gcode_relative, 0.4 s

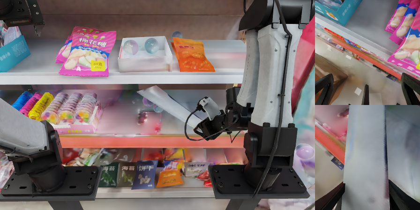R 269 -175 108, 59 43 -68, 64 -77 7, 54. L 215 338 465, 53 30 -79, 50 -87 0, 97. Camera -249 2 598, 80 -2 -60, -1 -100 1

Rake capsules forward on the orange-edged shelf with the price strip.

T1 G91 G1 X14.8 Y-10.0 Z-7.4 A2.2 B-0.7 C-5.9 S14.2
T2 G91 G1 X0.0 Y0.0 Z0.0 A0.0 B0.0 C0.0 S98.0
